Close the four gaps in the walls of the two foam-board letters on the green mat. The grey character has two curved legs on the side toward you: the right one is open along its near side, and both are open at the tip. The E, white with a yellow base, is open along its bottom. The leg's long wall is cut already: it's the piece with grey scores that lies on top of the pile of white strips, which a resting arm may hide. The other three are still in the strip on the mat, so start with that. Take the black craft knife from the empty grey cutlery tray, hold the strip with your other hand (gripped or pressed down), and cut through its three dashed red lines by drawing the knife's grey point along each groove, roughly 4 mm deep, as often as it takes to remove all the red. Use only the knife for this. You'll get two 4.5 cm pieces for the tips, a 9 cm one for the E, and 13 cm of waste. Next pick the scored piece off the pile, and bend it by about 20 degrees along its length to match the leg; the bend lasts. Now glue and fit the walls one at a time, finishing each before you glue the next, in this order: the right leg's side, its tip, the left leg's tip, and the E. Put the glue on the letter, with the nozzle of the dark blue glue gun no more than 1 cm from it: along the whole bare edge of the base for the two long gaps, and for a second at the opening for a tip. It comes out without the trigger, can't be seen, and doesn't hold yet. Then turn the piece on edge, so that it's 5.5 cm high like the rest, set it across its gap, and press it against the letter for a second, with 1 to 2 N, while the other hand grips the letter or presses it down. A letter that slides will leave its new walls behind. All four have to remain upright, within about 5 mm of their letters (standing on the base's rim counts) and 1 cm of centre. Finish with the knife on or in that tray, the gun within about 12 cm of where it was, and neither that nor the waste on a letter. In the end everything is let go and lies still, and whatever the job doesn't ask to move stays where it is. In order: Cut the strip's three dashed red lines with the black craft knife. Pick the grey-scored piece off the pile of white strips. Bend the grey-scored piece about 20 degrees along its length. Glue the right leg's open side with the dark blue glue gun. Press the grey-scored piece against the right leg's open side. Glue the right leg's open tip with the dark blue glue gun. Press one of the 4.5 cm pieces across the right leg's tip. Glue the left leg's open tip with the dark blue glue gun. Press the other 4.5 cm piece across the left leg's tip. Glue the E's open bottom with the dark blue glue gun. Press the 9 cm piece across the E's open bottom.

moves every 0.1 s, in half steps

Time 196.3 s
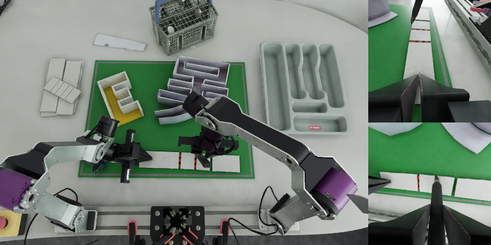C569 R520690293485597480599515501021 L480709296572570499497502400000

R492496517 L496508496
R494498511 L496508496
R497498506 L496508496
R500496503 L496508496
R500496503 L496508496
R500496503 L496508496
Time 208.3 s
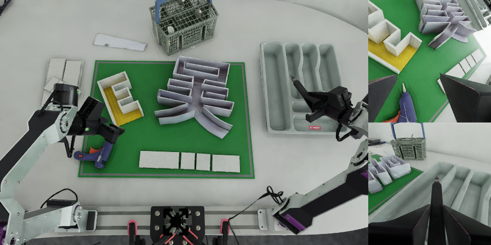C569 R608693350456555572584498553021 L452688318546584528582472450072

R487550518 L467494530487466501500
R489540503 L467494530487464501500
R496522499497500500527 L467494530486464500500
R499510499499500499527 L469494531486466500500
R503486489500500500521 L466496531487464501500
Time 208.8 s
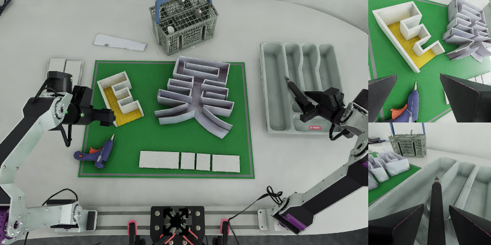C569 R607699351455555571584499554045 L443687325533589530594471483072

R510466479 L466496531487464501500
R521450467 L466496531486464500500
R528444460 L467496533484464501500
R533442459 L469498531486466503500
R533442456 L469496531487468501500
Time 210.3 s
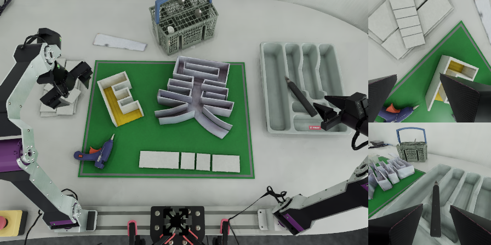C569 R614684339456555571584498554047 L418687343503599510569491572072

L458522540489474500500
L458524537490478499500
L476518524494486497500
L483516520496488499500
L483516517496486499500
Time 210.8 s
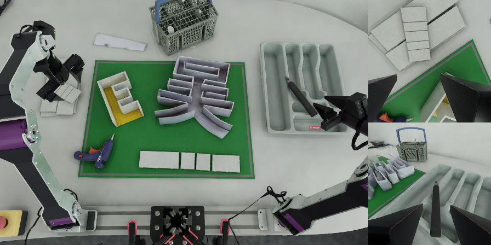C569 R614684339456555571584498554047 L411692349500600503557497582072

L483516517497488500500
L487516513497490497500
L492512511497492497500
L493510510499492499500
L493510510499492499500
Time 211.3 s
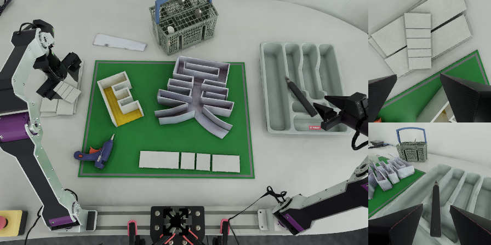C569 R614684339456555571584498554047 L407695351499600500551500586072

L493508510499492499500
L492508508500492497500
L497504506
L500502503
L503498503
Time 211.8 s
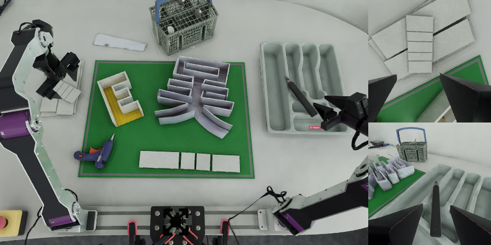C569 R614684339456555571584498554047 L406697352499600499548501588072

L504498504
L504498504
L503498503
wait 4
L497526503
L494550503
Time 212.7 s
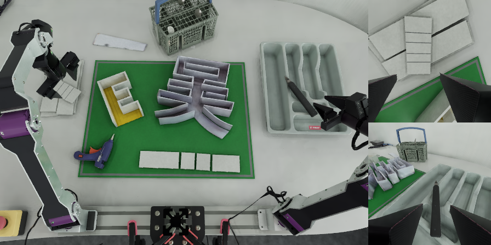C569 R614684339456555571584498554047 L405698353499600501548499588072

L496564499
L499564493
L500542494
L500524497
L500514500
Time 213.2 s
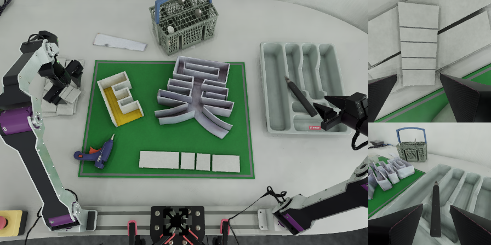C569 R614684339456555571584498554047 L405708353499600500547501588072

L500510500
L501508499497502500460
L501506499497502500460
L500504500500502500460
L500502500500502500460
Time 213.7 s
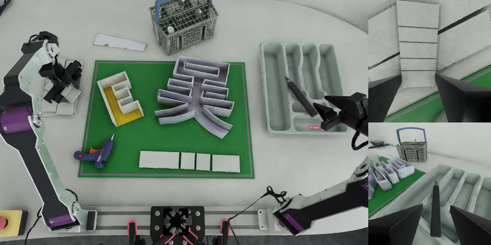C569 R614684339456555571584498554047 L405709353499600499547501588054

L501502499500502500460
L501502499500502500460
L501482499
L501464499
L500444500
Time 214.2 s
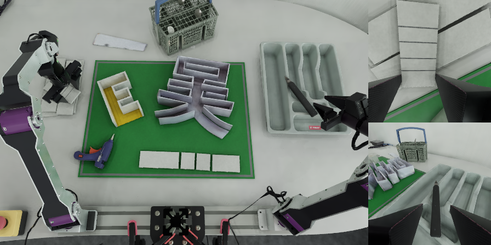C569 R614684339456555571584498554047 L405707352500600498548502588054

L499432507
L497422508
L499420507
L499446507
L499476507
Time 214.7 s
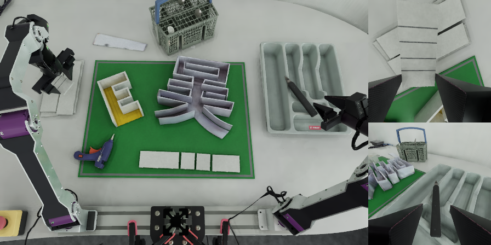C569 R614684339456555571584498554047 L405692353499600500548501588054

L500494503
hold
hold
R473494496490498499488 L527494487506502494490
R446488492483496497488 L555490476511506489490
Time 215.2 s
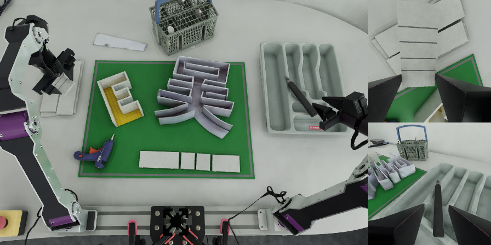C569 R611684339455558568584500555039 L407692352502600501549498587054

R431480493482494496494 L571482469516508487490
R452484494489496497500 L554480480511508492490
R451484493487498499500 L551480477511508492490
R442486490480498497500 L561482476514506489490
R428482490482494496500 L571480469516508487490
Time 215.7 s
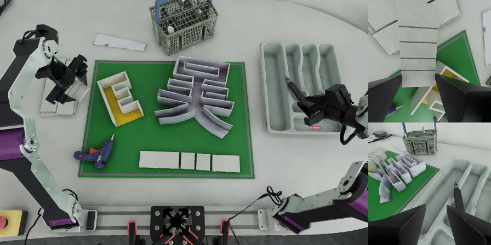C569 R596681337455569557582507557036 L422689346513599511553484584054

R452484494489496497500 L552482479513508493490
R452484494489496497500 L549486479513506493490
R443484492483498497500 L561486476516506487490
R431480493482494496500 L574486469517510486490
R455482497489496497500 L551486477513508493490
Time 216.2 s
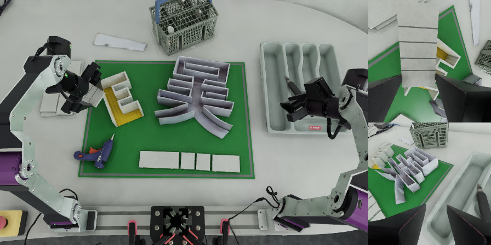C569 R582678334455577544580513558036 L436687340523595520555470578054

R453482499489496497500 L551488477511506492490
R445482493483498497500 L561490476516506487490
R431476493483494497500 L574490469517510486490
R455482497490496496500 L552492476511508492490
R453482499489496497500 L552494476513508490490
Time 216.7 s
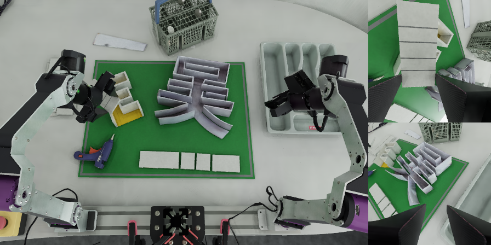C569 R570675333455583533579519559036 L448686335531591527556459572054

R443482494483498497500 L562494475516508487490
R431478496483494497500 L574494466517510486490
R453486499489496497500 L552494476513508490490
R453488499489496497500 L551496475511508492490
R446486494482496496500 L561496473514508489490
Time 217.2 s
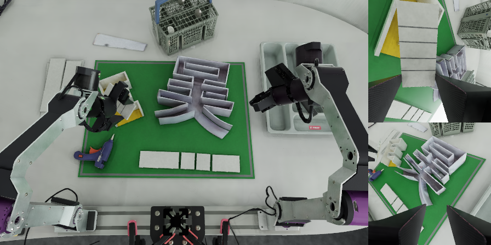C569 R556671330457588519578525557036 L463685329542583536555445563054

R432482494480494497500 L572496467517510486490
R452488500487496499500 L552496476513508490490
R453488499487496499500 L551496475511510492490
R445486496482498496500 L562494475514508489490
R431482496482496496500 L574496466517510486490
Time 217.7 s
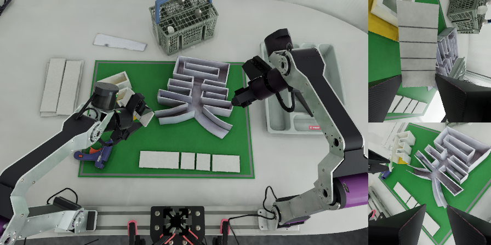C569 R542667328458591504576533556036 L478685323553574542552433553054

R452488500489496497500 L551498475513508490490
R453488499487496499500 L548498475511508492490
R445486496482498496500 L559496475514506489490
R431484496480494497500 L574496466517510486490
R451490501487496499500 L549500473511508492490
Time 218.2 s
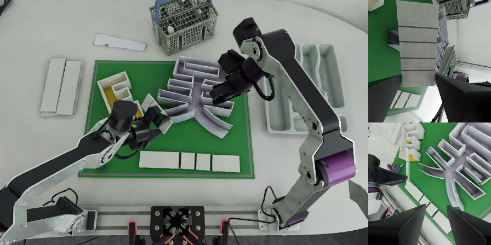C569 R529664326461592490575538554036 L492684317563563546548422541054

R458494500486498497500 L549502473510508493490
R453496496482498496500 L561500473513508487490
R445496496482496499500 L571500466514510486490
R459498499487498499500 L548506475510506493490
R470514499 L540506477507506496490
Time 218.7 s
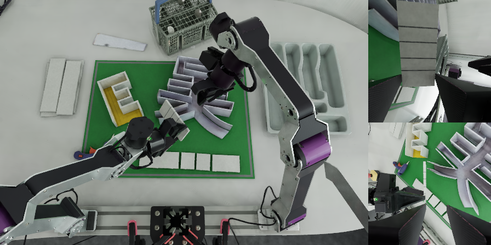C569 R520662325463590478575543551036 L504683312570553548543415531054

R476524496 L538502482507506493490
R479526493 L538500482507506493490
R486524492 L530502484506504494490
R487520493 L524502487504502496490
R489516494 L518502490504502496490
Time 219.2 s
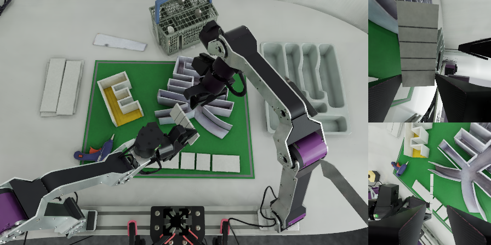C569 R515668324464590478575543551036 L512683308574546548539411525054

R490510496 L517500492
R492510497 L516500493503500497490
R492510497 L517498494504500496490
R492512494 L516498493
R493508496 L511500494501502499490
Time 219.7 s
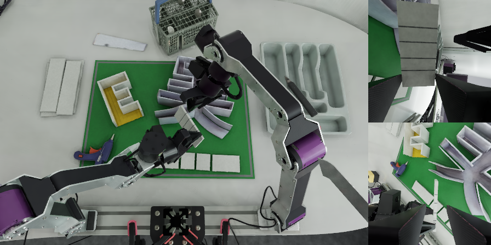C569 R513671323464590477575543551036 L515684307576544548538410523054

R497504497 L506498497
L503496500
L503496500
L503496500
L503496500
hold
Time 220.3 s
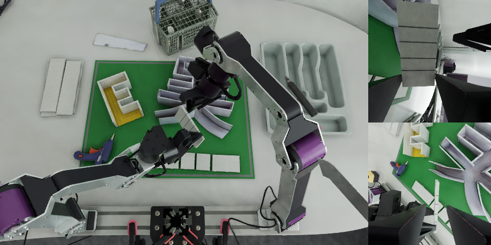C569 R513671323464590477575543550036 L515684306576544548538410523054

hold
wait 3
R493520496
R489538492499500501500
R489542486
R492534486
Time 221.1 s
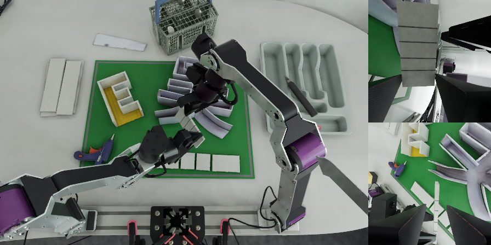C569 R511677322463590478575544550036 L516684306576544548538410522054

R490528490
R494518494
R494516494
R494516494
R496512493
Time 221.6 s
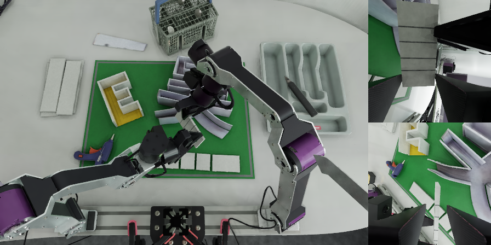C569 R510680321463590478575544550036 L516684306576544548538410522054

R499506496499500501463
R500504500500500500463
R500502500500500500479
R500502500500500500493
R500502500500500500494
R500500500500500500494
R501502501496510499494
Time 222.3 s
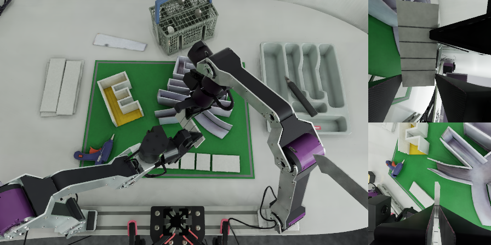C569 R509681320462590477575544549007 L516684306576544548538410522054

R504502504493520496494
R506504503492522494494
R506504503492522494494
R507504504490524493494
R507504504490524493494
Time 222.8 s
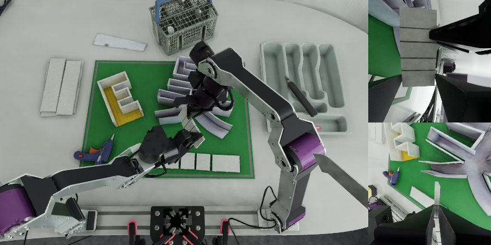C569 R510682321462590478585543529006 L516684306576544548538410522054

R508504503492522494494
R508504503490522496494
R506504503494514497494
R504502501
hold
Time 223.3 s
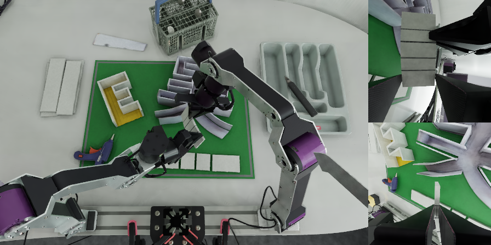C569 R511682321462590478589542517006 L516684306576544548538410522054

hold
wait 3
L501500501501500499519
L501500501501500499519
L500500500500500500515
L497504500
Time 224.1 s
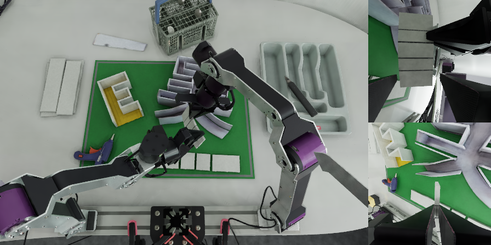C569 R512682321462590477589542516007 L516683306577543548537410521071

hold
hold
hold
L484494490
L470486482
L462480476
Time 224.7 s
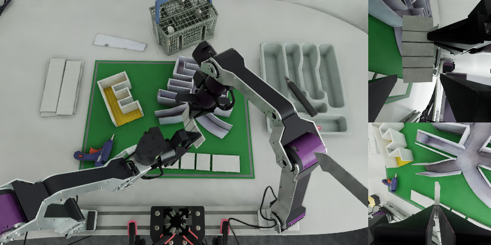C569 R512682321462590477589542516007 L513682304576544548538410522071

L459478479
R530498496503498497494 L462484484503502506479
R559496492503494494494 L467490490503506511479
R578494490504494493494 L472492492501508513489
R551496494 L482494496501504507500
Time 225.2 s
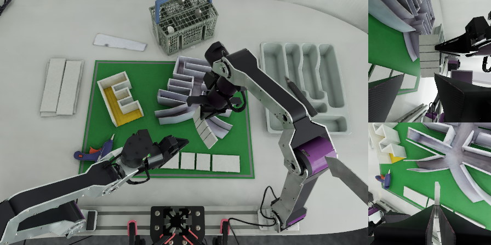C569 R521682320465591479590539520007 L505680301574549545546413520051

R549496490504498496494 L482494499501504510500
R562496489506492494494 L475502497503508517500
R579494489506494494494 L470498499504508518500
R551494492 L482496501501504510500
R549496490501498496494 L483496500501506510500
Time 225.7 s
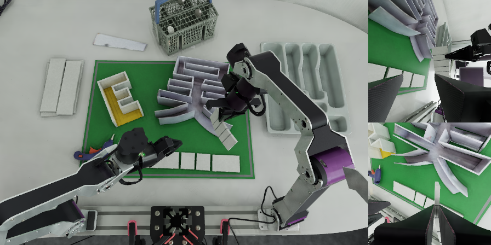C569 R535681318469593481590535525007 L500681300570558542558420515051

R562496489504492496494 L475502497501510516500
R579496489504494493494 L469500497501508518500
R549496490504498496494 L482496501501504510500
R547496490504498496494 L483496500501504510500
R562496489506494494494 L475502497503508517500
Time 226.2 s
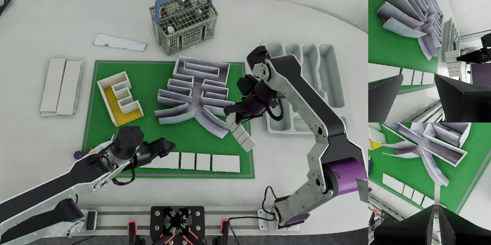C569 R549681316475595483590530532007 L494682299564567538569428510051

R578494487504496493494 L470502499503510520500
R549496490 L482498501501506510500
R549496490503496497494 L483498500501504510500
R562496489504492496494 L475502497501508516500
R578494487504496493494 L469502497501508518500
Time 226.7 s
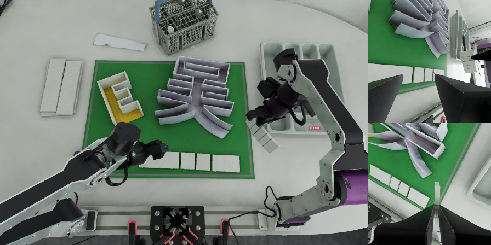C569 R562680315479597485590525536007 L489683298558574535578438503051

R547496490 L480498503501504513500
R548496489504498496494 L482498501501504513500
R561498487506494494494 L475502500503508517500
R578496487506496494494 L469504497503508520500
R547496490 L479500501501504513500
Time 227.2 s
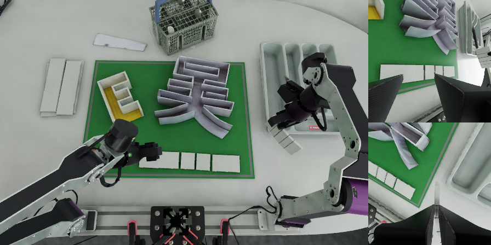C569 R579679313484598489589519541007 L482684297548582532587450496051

R548496489501498496494 L480500500501504513500
R561496487504492493494 L475502500503506517500
R578496487504496493494 L469504497503508520500
R547496493 L480502500500504511500
R547496493504498496494 L480502500500504511500
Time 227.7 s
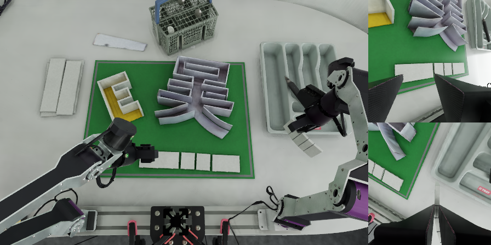C569 R591679310488599491588515544007 L478684296540586530591460491051

R562496492506492494494 L475504500503508517500
R579494489507496493493 L470504499501508521500
R549496496504500496494 L482502499501504513500
R549496496504498496494 L483502500501506513500
R562494494506492494494 L476506499501508518500
